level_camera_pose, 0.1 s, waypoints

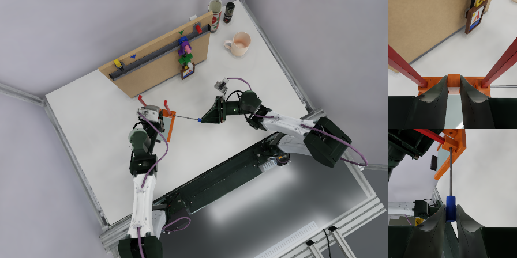R 45 802 141, -99 13 -5, 9 88 47, 13. L -136 773 168, 19 30 93, 98 -1 -19, 16. Camera 958, 1 99 12, 100 -1 0
R511700285401513495509588547013 L466693292519530593598499481016

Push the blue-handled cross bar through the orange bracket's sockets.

R509700286401514496510587548000 L466692292518529594598499481000
